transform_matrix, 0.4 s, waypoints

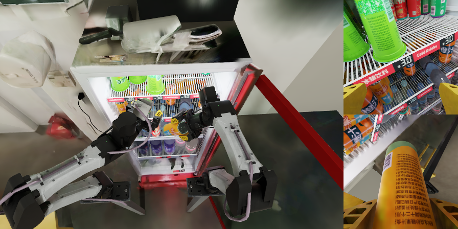R 193 -93 200, 13 69 -71, -70 -44 -56, 55. L 273 24 242, 88 -41 -24, -45 -88 -17, 84. Camera -151 -48 852, 53 -3 -84, -6 -100 0
right matrix: 0.701 -0.702 0.127 0.193 -0.568 -0.442 0.694 -0.093 -0.431 -0.559 -0.708 0.200; gripper: 0.055
left matrix: 0.145 -0.452 0.880 0.273 -0.255 -0.877 -0.408 0.024 0.956 -0.165 -0.242 0.242; gripper: 0.084

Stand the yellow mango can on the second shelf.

right matrix: 0.701 -0.701 0.127 0.193 -0.568 -0.442 0.695 -0.093 -0.431 -0.559 -0.708 0.200; gripper: 0.036
left matrix: -0.186 -0.690 0.699 0.192 -0.499 -0.547 -0.672 0.012 0.846 -0.474 -0.243 0.190; gripper: 0.079
